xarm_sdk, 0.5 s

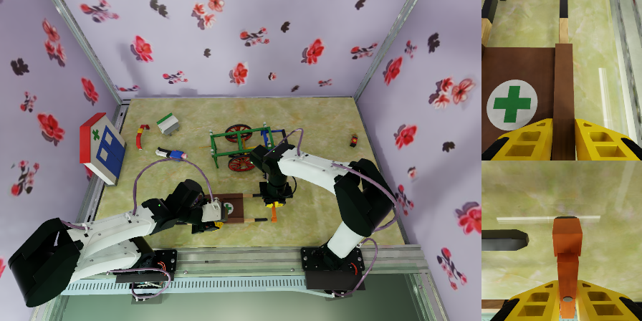R 176 -121 60, -23 0 -97, 3 -100 -1, 12. L 121 65 58, 2 -71 -70, -100 -3 0, 17. Camera -106 -5 847, 50 -1 -86, -1 -100 0
right.set_servo_cartesian([175.6, -121.0, 60.2, -179.7, 13.3, 1.8])
right.set_gripper_position(105)
left.set_servo_cartesian([121.1, 65.1, 57.9, -179.9, -45.3, -88.6])
left.set_gripper_position(154)

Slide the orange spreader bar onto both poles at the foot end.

right.set_servo_cartesian([173.6, -112.4, 60.1, -179.3, 14.2, 1.7])
right.set_gripper_position(0)
left.set_gripper_position(0)
